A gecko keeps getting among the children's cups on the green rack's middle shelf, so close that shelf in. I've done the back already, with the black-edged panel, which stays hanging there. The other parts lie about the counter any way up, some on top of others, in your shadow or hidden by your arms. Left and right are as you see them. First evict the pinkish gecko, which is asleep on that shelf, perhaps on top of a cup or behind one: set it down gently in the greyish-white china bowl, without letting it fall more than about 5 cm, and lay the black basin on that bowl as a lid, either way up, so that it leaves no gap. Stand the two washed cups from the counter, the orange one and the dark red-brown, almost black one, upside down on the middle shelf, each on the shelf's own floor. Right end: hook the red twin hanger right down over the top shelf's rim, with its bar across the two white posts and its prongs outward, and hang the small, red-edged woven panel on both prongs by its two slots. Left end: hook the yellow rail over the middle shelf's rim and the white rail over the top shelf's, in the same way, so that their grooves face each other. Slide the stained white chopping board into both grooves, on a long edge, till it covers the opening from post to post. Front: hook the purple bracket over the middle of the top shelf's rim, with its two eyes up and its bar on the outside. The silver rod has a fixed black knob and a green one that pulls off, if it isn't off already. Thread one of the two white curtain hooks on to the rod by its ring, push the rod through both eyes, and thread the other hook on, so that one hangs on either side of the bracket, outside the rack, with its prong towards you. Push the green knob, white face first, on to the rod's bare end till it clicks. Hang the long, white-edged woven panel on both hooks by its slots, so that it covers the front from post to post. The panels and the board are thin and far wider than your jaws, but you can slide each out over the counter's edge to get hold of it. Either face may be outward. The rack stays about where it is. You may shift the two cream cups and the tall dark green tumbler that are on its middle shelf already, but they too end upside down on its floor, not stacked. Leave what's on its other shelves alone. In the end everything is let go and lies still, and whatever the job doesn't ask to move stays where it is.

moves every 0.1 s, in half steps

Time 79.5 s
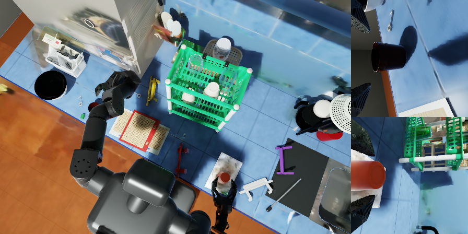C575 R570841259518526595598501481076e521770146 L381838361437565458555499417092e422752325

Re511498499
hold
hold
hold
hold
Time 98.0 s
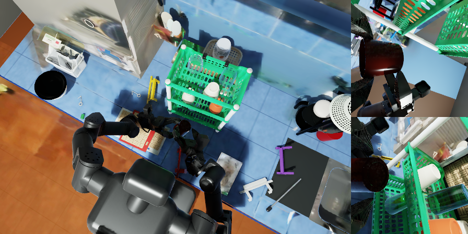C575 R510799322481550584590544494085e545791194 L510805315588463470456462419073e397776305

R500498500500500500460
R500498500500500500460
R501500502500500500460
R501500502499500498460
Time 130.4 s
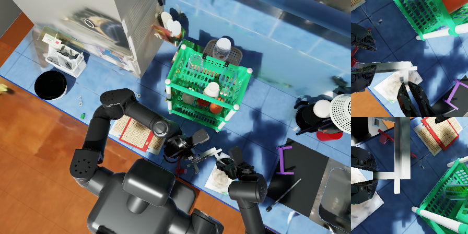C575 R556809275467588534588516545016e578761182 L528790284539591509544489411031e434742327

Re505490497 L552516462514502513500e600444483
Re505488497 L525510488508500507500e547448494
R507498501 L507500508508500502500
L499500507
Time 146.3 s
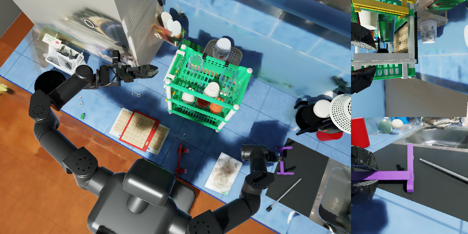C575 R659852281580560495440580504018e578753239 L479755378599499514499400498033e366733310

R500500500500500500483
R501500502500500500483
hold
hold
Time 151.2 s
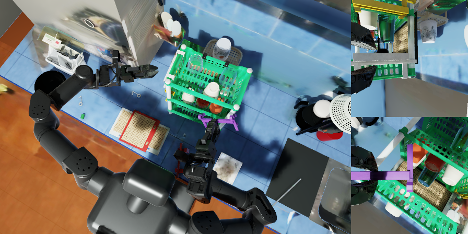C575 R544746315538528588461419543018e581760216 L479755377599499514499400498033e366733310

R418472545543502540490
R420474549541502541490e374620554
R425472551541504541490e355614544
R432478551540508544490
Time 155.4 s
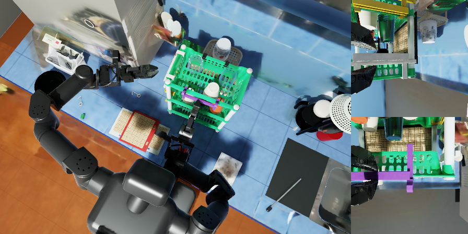C575 R525741335536496593499400496022e549784232 L479755377599499514499400498033e366733310

R498506501497500499512
R500498500500500500505
R502494499
R504494498
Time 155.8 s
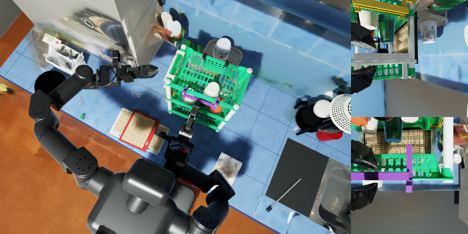C575 R525742335536497593499400497031e549784232 L479755377599499514499400498033e366733310

R502496499
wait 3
R496498484
R491500471
R481508458
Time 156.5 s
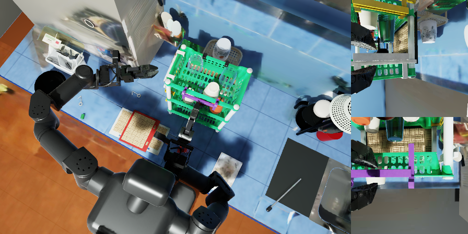C575 R524741331536495593498400496031e549785230 L479755377599499514499400498033e366733310

R475510447
R475512450
R478512455
R486510475
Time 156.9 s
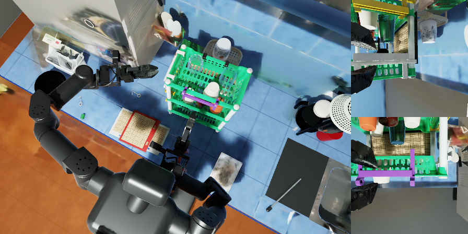C575 R521741321536495593498400496031e546789224 L479755377599499514499400498033e366733310

R494508494
R497504499
R497504499
R498504501
R498504501
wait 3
R506498511489494492540 L504508486511508496494
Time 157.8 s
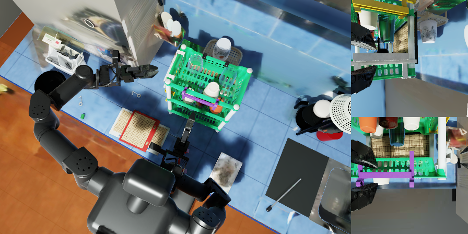C575 R520743322535498594498400499035e548788224 L479755377599498513499400496032e367733310

R511496519479486487540 L507516471523516492494
R527480524471480480537 L509528454534524491495
R532478526463476475519 L508532445542530488500
R539470517466476471508 L511536441542530486500
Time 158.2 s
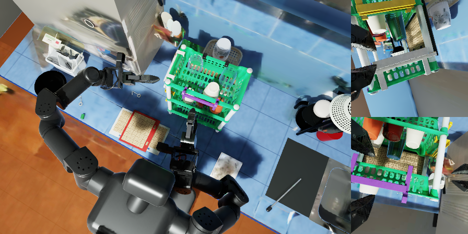C575 R522746327519522596483405525076e565775227 L480761367599490492488405470028e371736313

R539476513465476469500 L511538441544530485500
R541486505463476470500 L509544438545532486500
R544488496464476472500e577396474 L509546438544530485500
R547500486462478473500e560408464 L508550436544530485500
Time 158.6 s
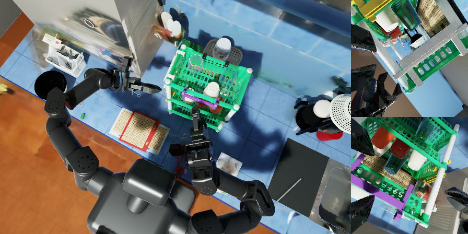C575 R528749326506550587458423548077e583755224 L482769354593486465468423445027e376742316

R548510480460480474500 L505554435545530486500
R552522474460480474500 L506554437545530486500
R552532466460480474500 L505556435544530485500e526540502
R553552455460480477500 L507558434544530485500e527542499
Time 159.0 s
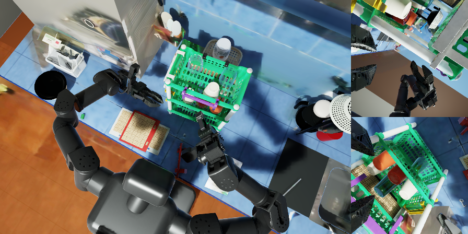C575 R536759318504574567437450559077e590741218 L482781340581494441447449432027e382748317

R553564448458480478500 L506556437544528485500
R554572445460484481500 L506558437546528484500
R548578446464486484500 L505562435546530484500
R547586444467488486500 L506566433545530486500
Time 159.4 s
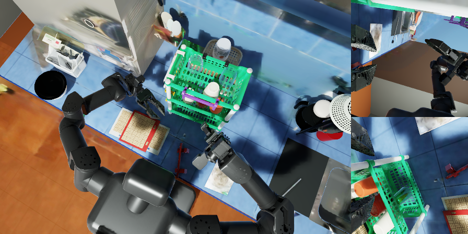C575 R545774306507589544423477560077e591737213 L483793327566509426428480434027e387754317

R544588444469490490500 L507568434545528486500
R544594444471490493500 L509568433547528486500
R544596448474490494500 L511570430547530486500
R546598452475494496500 L514572430545530486500
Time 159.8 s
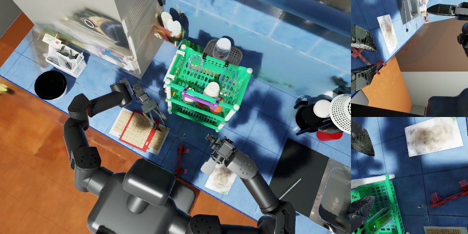C575 R554793295510596526418493557077e592738208 L485808314552532421415510448027e390758317

R546598454477494496500 L517574431545530486500
R546600459478494498500 L520574432547530486500e518528490
R548600462479494500500 L524574432547530486500e517528489
R549602468482496501500 L535574435544528485500
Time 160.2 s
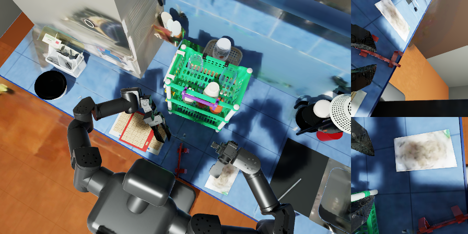C575 R564813288510599513415502553077e591741206 L489825301539556427408531475027e395763315

R548602476485496502500 L539576435545528486500
R548602483486496503500 L549576436544528489500
R551602490489496504500 L556574437543528490500
R552600499489498506500 L551554451532520492500
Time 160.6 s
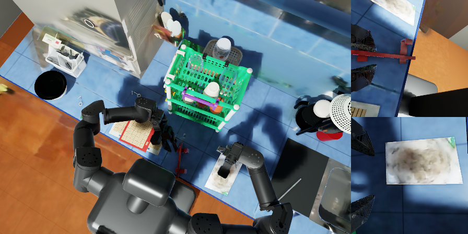C575 R575834285508600505413504549077e589746209 L499841290531575442409542505027e401767315

R553600505490498508500 L538534465520512496500
R553596517493498508500 L519516485509506500500
R556592524495500507500e471542567 L508502489
R542568527498500505500e472532561
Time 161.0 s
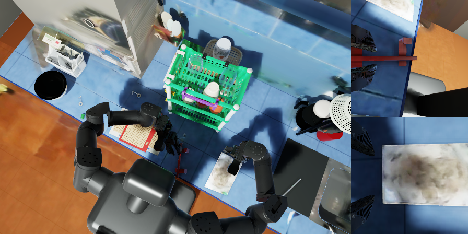C575 R586851287504600500412503547077e586752218 L502845287530578446410542511027e405769314

R522548524499500507500
R511520517
R504500511
R499496507
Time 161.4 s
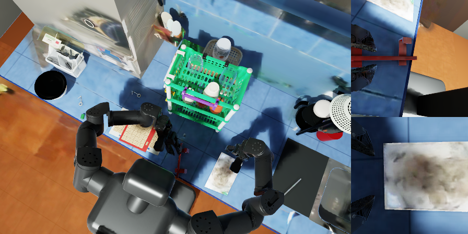C575 R589858289501600500412501548077e583754225 L502845287529578445410542511027e405769314

R498498505
R498498505
R498498505
hold
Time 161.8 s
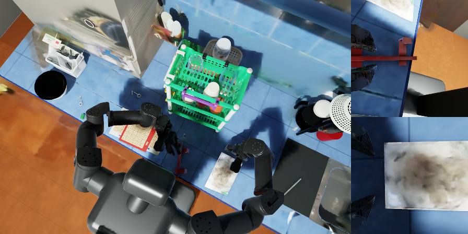C575 R589857289500600500412500547077e583754225 L502845287529578445410542511027e405769314

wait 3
R499510498
R496522497
R494526494
R493524492
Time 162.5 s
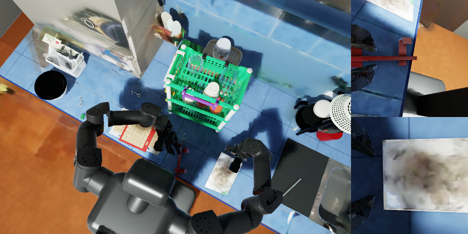C575 R588860290501600501412500547077e582755225 L502845287529578445410542511027e405769314

R495518491
R495514491
R495512491
R496512493
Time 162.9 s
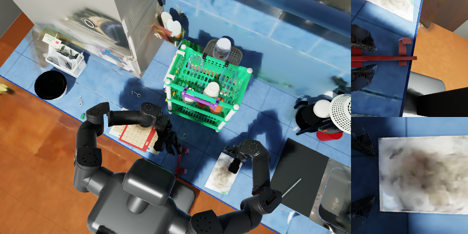C575 R588863289501600500412500547077e582756225 L502845287529578445410542511027e405769314

R496508493
R497504495
R497504495
R497504495
R497504495
R497504495
R497504495
R497504495
R498504496
R500504496
R500504496
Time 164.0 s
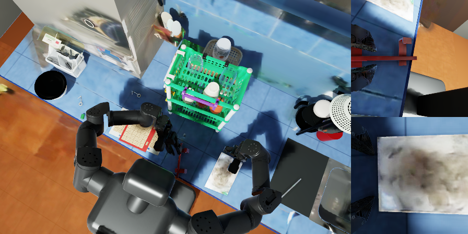C575 R588863289501600501412500548079e582756225 L502845287529578445410542511027e405769314

R500502496
R500502496
R499500494
R498498492
R497498490
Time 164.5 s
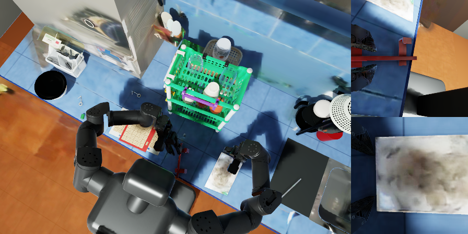C575 R587863287500600500412500547078e582756224 L502845287529578445410542511027e405769314

R496498489
R493498483
R489498476
R485498469
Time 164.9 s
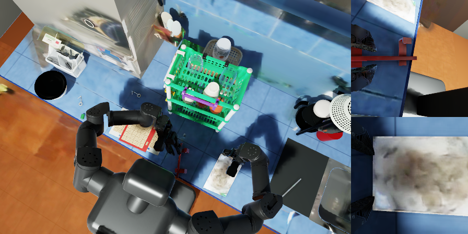C575 R585863283500600500412500547078e583756219 L502845287529578445410542511027e405769314

R485498465
R485498465
R485498465
R485498465
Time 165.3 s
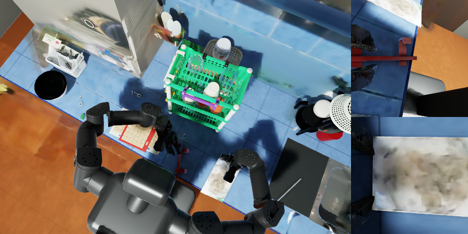C575 R581863276500600500412500547078e585756211 L502845287529578445410542511027e405769314

R484498463
R484498463
R484500463
R485498465
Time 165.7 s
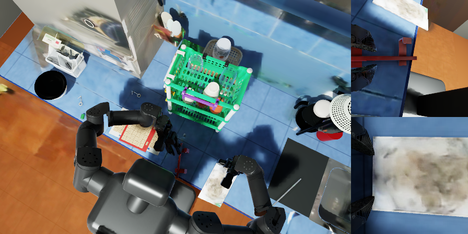C575 R577863269500600500412500547078e586754204 L502845287529578445410542511027e405769314

R484498463
R492498477
R501498493
R506480506
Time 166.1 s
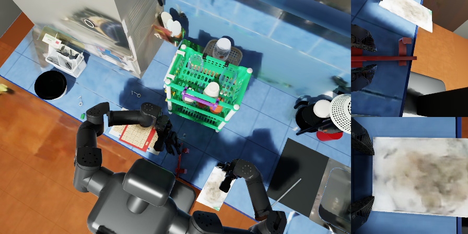C575 R575863265500600499412500547078e587753200 L502845287529578445410542511027e405769314

R506462511
R511452519
R514450522e504492495
R511468517e500498496
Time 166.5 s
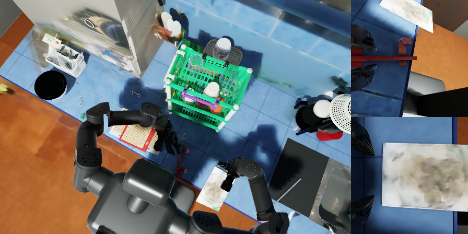C575 R576855266500600500412500547078e587751200 L502845287529578445410542511027e405769314

R505488509
hold
R503496505
R504496507
R504496507
R503496505
R503498505
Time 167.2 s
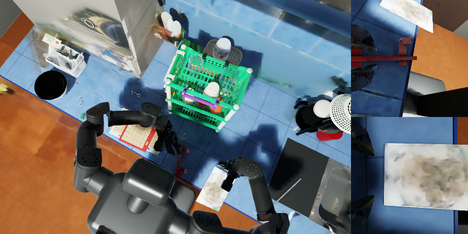C575 R576854267500600500412500547078e587751199 L502845287529578445410542511027e405769314

R502498504
hold
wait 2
L508520489
L513540479499500498500
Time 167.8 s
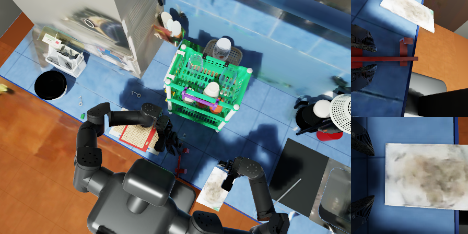C575 R576854267500600500412500547078e587751199 L504847286530578446410542512027e406770313

L512546468
L509544470
L508530477
L505522484
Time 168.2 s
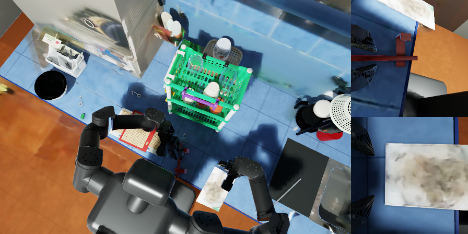C575 R576854267500600500412500547078e587751199 L506854281530578445410543512027e409773311

L505516488
L505514488
L501510493
L499506498
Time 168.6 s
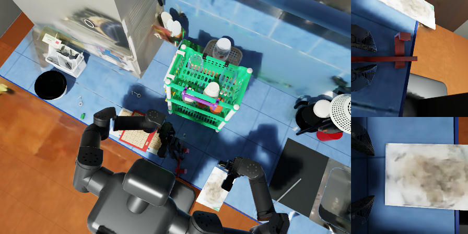C575 R576854267500600500412500547078e587751199 L507855280530578445410543512027e411774310

L497504499
L497504499
L497504499
L497504499
L497504499
L497504499
L497504499
L497504499
L497504499
L497504499
L497504499
L497502499500500500473
L497500499500500500473
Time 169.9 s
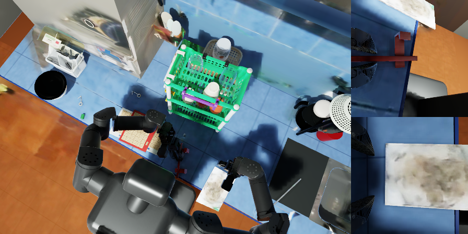C575 R576854267500600500412500547078e587751199 L507856280530578445410543512016e410774310

L499500498500500500481
L500498500500500500489
L500486500500500500489
L500474500500500500489
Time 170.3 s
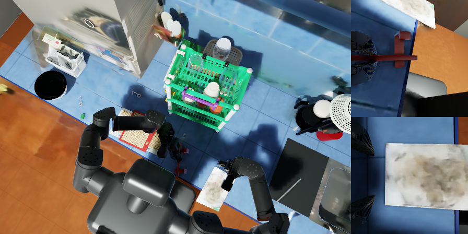C575 R576854267500600500412500547078e587751199 L506855279529578445410542511012e410774311

L504452500
L506438503
L507438505
L507444505
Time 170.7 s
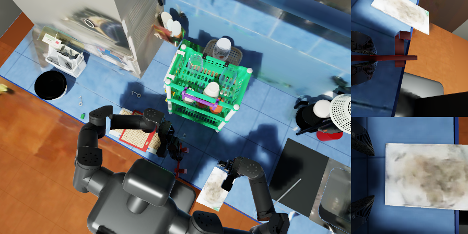C575 R576854267500600500412500547078e587751199 L506845279529578445410542511012e406772312

L506466503
L506484503
L502494504
L502494504
L504494503
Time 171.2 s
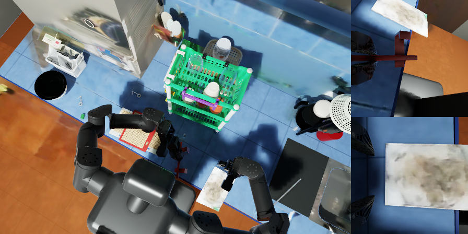C575 R576854267500600500412500547078e587751199 L506842279530578445410542511012e406771313

L503494501
L503496501
hold
hold
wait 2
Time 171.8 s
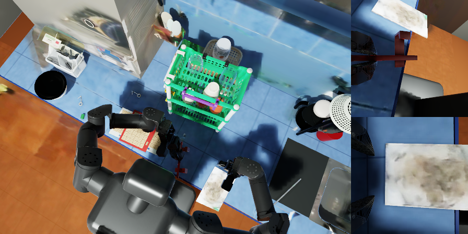C575 R576854267500600500412500547078e587751199 L506842280530578445410543511012e405770313

R481498515507500512460 L512480505499498487490
R463494532515498524460 L525462509499496473490
R445480542522494536460 L536442515498492460490
R431470545526492547475 L543428515497492449490
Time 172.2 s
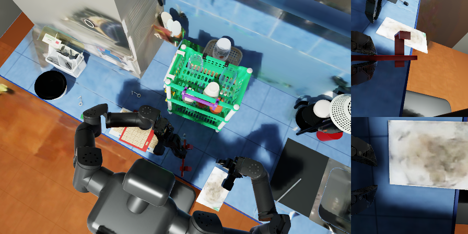C575 R566851275478597513413475542036e588750199 L513832282550568446423563508012e401770312

R434452539526494552487 L544422517496492447490
R440438531525496553494 L544422517497490449490
R450420521525496553500 L544422517497490449490
R454410516523496554500 L544422517496490447490
